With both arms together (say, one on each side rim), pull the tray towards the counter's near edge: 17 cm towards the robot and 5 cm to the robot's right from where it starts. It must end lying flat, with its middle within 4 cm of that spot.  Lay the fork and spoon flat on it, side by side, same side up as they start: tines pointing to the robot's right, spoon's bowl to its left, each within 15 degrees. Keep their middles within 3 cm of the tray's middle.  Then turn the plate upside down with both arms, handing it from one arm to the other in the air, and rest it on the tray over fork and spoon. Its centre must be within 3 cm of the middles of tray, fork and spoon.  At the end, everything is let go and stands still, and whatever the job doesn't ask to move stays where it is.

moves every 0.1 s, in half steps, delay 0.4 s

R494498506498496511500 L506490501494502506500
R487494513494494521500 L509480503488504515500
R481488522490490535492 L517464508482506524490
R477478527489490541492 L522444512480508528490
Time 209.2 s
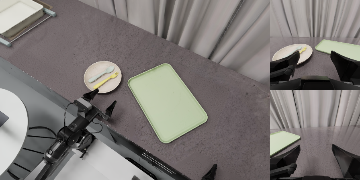C563 R586680257553512584584504446100 L465681337557512581582499442100

R475478531487490545490 L529440519479510530489
R474480534484492544494 L535444525478512532493
R474484537481494544492 L540452531477512530490
R470484539479494545494 L542456535477512530493
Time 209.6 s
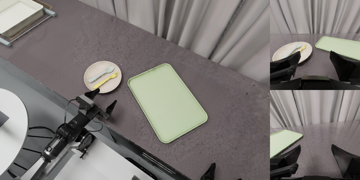C563 R583680259547523585585513450095 L466681338557525579581502441093

R467486541477498544491 L544464538475514531491
R465490542474500541493 L546468541473514528493
R464494543470504539491 L549476545473514528490
R467494544468508535494 L549482549472514526493
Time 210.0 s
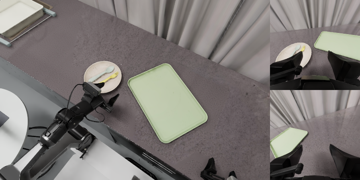C563 R579678265534542584583529452084 L471674342554546571576509436080

R465498545465510530490 L550492551472512526491
R460502545464510529493 L549500549472514526494
R453508545462512525490 L548506547472514526491
R449512543459514522492 L546512548473516528493
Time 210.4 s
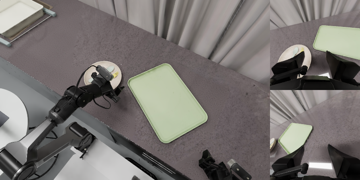C563 R572677272519562576575541448072 L478671349548566557569513428067

R444518539458516516489 L541518545473516525490
R443520533457518511492 L540522538473516525493
R462512518467514505500 L526510521481512518500
R468512509470514498492 L520508513483510514493
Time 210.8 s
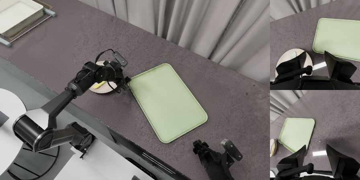C563 R563678281509579561564542435060 L486675360538583541562511422056

R469514504472512497492 L519506507483510511493
R469512501473514496500 L518504505483510511500
R479508497477512494500 L514498500485510510500
R486504490480510492495 L510490493488508508500
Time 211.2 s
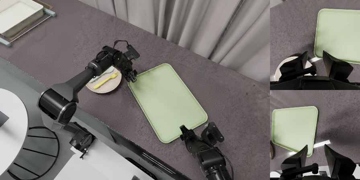C563 R552683289505591542555532423049 L493682369528592527555508417046

R493500486483508489495 L507484488490506507500
R501496483486508490500 L504478485492506506500
R505492482488508489500 L502476484492506503500
R510490482489506491500 L501472483494504502500
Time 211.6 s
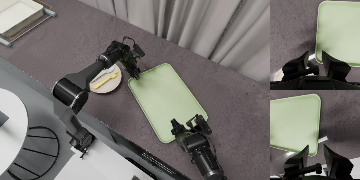C563 R544687293506595530550523417042 L496689374522596518551504414042

R508490480489506491500 L500472481494504502500
R510488479488506489500 L500470481494504502500
R512488478489506491500 L498468479494504502500
R518484476491504489500 L497464478
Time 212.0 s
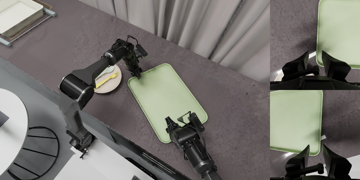C563 R540689295507597525548518414039 L497692376519597514549503413042

R522482476493504490500 L496462476
R523480473493502490500 L495460474
R526478473494502492500 L495458474
R526478473494502492500 L495458474
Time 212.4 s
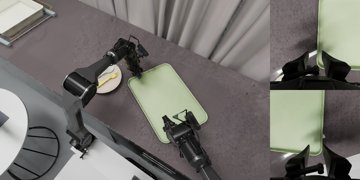C563 R538691296508597522547515413039 L498694377518598512548502412042

R526478473496502491500 L495458474
R523480477496502491500 L496462476
R518486483496502493500 L498470482
R511494488 L499484488
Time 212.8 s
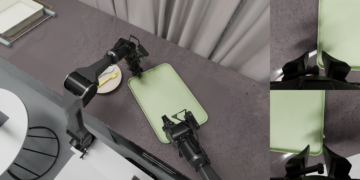C563 R538691296509597521547515413039 L498694376517598511548501412042

R504498492 L501494494
hold
hold
hold
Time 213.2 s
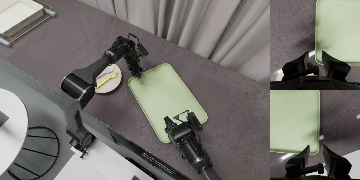C563 R540689293512597520547512412039 L497689374518598511547501412042

hold
R500508500 L500508500
R500512500496500498500 L502514499497498502500
R500516500 L502516499
R502522499493500497500 L499522498495498503500
R501526497493500497500 L499526498495500503500
R501526497493502497500 L499528498495500503500
R501526497494502499500 L497532499
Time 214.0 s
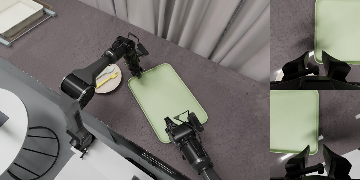C563 R541688293513597519547511412039 L498689373518598510547501412042

R501528497 L498534501
R501528497 L498534501
R499530498 L499532503
R498530501 L498532501
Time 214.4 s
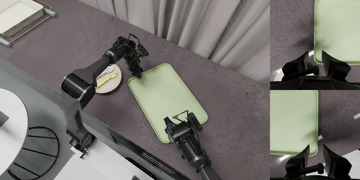C563 R541690293514598517546509412039 L498690373517598509547500412042

R498528501 L500532500
R498528501 L500532500
R500530500 L500534500
R500528500 L498532501
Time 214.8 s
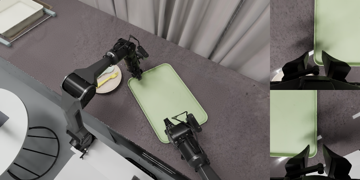C563 R541693292514598515546507411039 L498693373517598508547499412042

R500528500 L498532501
R498528501 L498532501
R498528501 L498532501
R500530500 L498532501
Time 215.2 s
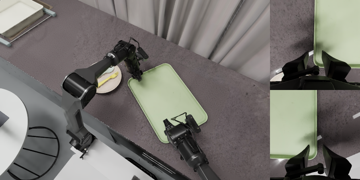C563 R541696292514598515546507411039 L498695373517598508548499412042

R500530500 L498534501
R500528500 L498532501
R499528498 L498532501
R499528498 L497532499
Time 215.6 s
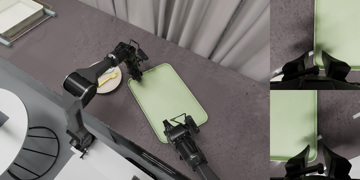C563 R541698292514598515546507411039 L498698373517598508548499412042

R499528498 L497532499
R501526497 L496532498
R500500500500500500500 L500500500500500500500
L500500500
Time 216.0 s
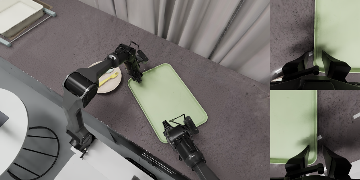C563 R541700292514598516546508412039 L498700373518598509548499412042

L500504500
L499504498
L497504499
L497504499
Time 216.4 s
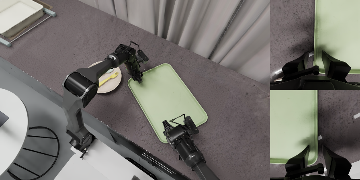C563 R541700293514598516546508411039 L499700374519598509548499412042

L497506499
R500504500500500500461 L498504501500500500460
R500502500500500500461 L498504501500500500460
R502504499500500500477 L498504501500500500474
R500506500498500501492 L499506496498500501492
R499504498498500501492 L499506496498500501492
R500504500500500500492 L499506496498500501492
R502504489500496500492 L491506479498496501492
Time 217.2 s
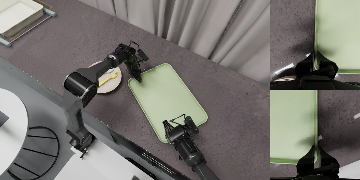C563 R541700293514598517546508411009 L499700374519598510548500412008

R506504477500492500492 L482506462498492501492
R509504463500488500492 L471506438498486501492
R511504452497484499492 L465506422498482501492
R511504455497486499492 L469506427497482502492
R510504453497486499492 L470506426497482502492
R509504451498484501492 L470508422497482502492
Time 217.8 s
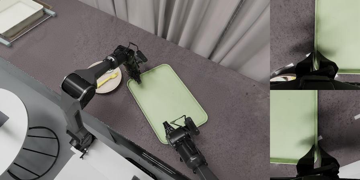C563 R541700291514597518548509413009 L497700371519598511549500413008

R506504455498486501492 L470508426497482502492
R506504455498486501492 L469506424498482501492
R506506455498486501492 L468506423498482501492
R504506459498486501492 L470508429498482501492
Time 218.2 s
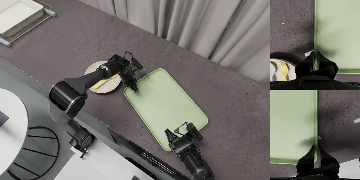C563 R544700284513597519556508418009 L492700359518598513557501418008

R505506461498486504492 L473508429498482501493
R504506459498486504492 L470508426499482503492
R503506462498486501492 L474508431499482503492
R503506462498486501492 L474508431498482504493
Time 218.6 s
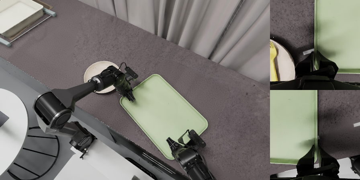C563 R546700276511597520564508424009 L487700347517597515565500424008

R502506460498486504492 L471508428498482504493
R502506463497488502492 L473508434498482504493
R502508463497486502492 L474508431498482504493
R501508461497486502492 L474510428499482506493
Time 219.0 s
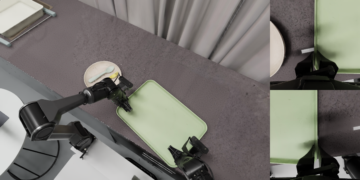C563 R548700270509597521571508430009 L482700334516597517572500430008

R501506466497488502492 L477510436499484506493
R499508469495490503492 L480510444499484506493
R498508472495490503492 L481508450502486506493
R497508481495494503522 L487508470502490506523
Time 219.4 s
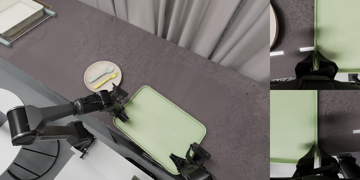C563 R549700264507597523577509437009 L478699322515597518578500437008

R495508489494498502522 L493508490502494506523
R494506494494500502515 L498510504503498508516
R495506496 L497510509504500509500
R495506496 L497508509504502509500
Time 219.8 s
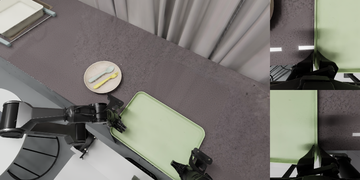C563 R550700259505597524582510443012 L475699311514597518583499444011

R495506496 L497508509504502509500
R496504498 L497508509504502507500
R497490499498500501500 L501492509506502501500
R498476501503500501500 L503478508504502495500
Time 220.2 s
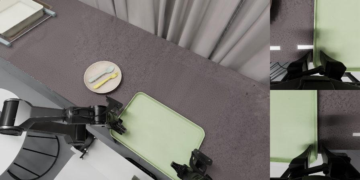C563 R550700259504597523582510444029 L475699310515597518584497446029

R498448504507498503500 L503450505503504486500
R499428506509498503500 L505428504502506477500
R499428503511498505500 L503428501502506477500
R499440498509498503500 L499440498501504480500
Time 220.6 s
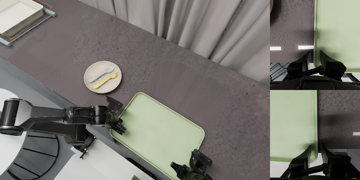C563 R550700258504597522582510443029 L475699310514597519583499445029

R499464498507498503500 L502462499501502487500
R500480500 L504478499500502493500
R499488503 L506488498
R498490504 L507490500
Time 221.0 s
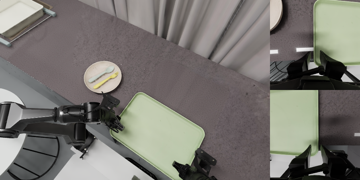C563 R549691259502597525582513444029 L475691311523595520582493443029

R497490507 L507490500500502493500
R497490507 L507490500500502493500
R498492504 L507492500
R499496503 L507494500
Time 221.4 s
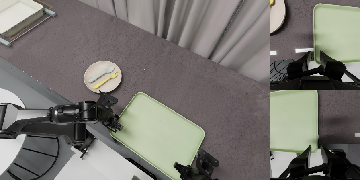C563 R550689258501597526582514444029 L474688311525595520581491442029

L507496500
L504496499
L504498499
hold
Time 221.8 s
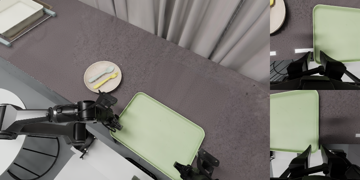C563 R549688258501596527582515445029 L474687311526595520581490442029

hold
hold
hold
R507498500502500496500 L504494524503502508500
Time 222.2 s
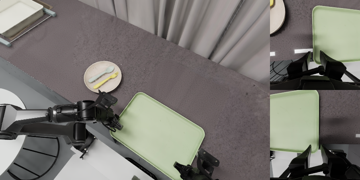C563 R549688258501596528582515445029 L475687311527594520581489442029

R514496500506498491500 L509488547504506514500
R526496500510496486500 L507486569505514518500
R533496500511494483500 L503494577503518522500
R538500496511494483500 L499496582503520522500
R528502496507496486500 L500498558501514516500
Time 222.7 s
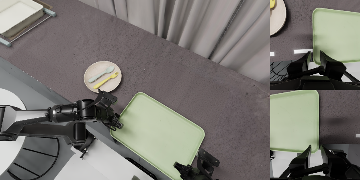C563 R550687258501596528582515445029 L475686313528594521581489442029

R529502497508496483500 L493500558499512513500
R535500498510496482500 L487502564496512512500
R539500498511496481500 L480502575496514512500
R532502498508496483500 L486502555496512508500
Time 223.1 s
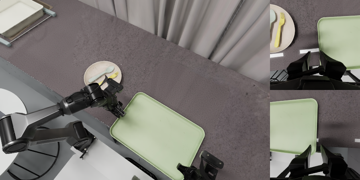C563 R554685259506593535584514448029 L476684326518596522577500436029

R533500500510496482500 L479504552494512506500
R536496500511496481500 L474504558496510505500
R540496502513496480500 L468504567494512506500
R533498502510496482500 L477502549495510503500
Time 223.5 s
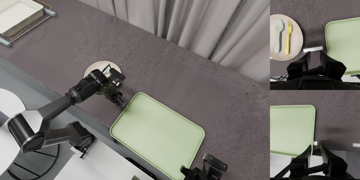C563 R558684259511590541587512451029 L474684338512597520573505432029

R532496505510496482500 L472504545496510501500
R530496506510496482500 L464504543496508501500
R532496505510496482500 L462504544496508501500
R530496506510496482500 L469502540497508499500
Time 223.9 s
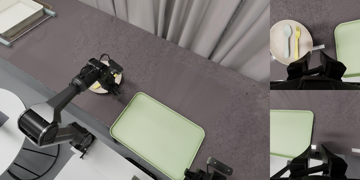C563 R562683258515586548589510454029 L469685349509598517569507428029

R523498506506496484500 L484500523498506497500
R519498507506496487500 L486500514498504497500
R516498506506498487500 L488498510498504497500
R514498507504498488500 L488498510
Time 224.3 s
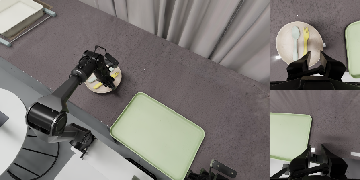C563 R566682258519583553589507456029 L463686358507599515566507425029

R514500507504498488500 L491496508
R516500506502500489500 L492496506
R516500506502500489500 L493496504498502494500
R516500506502500489500 L495496503498502494500
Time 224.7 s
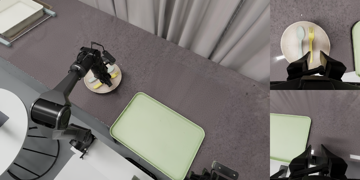C563 R567681258521580556591505458029 L459687362507599514564506423029

R516500506504500488500 L495496503
R514500507503500491500 L500494500
R514500507503500491500 L502494496
R512500507502500492500 L506492494
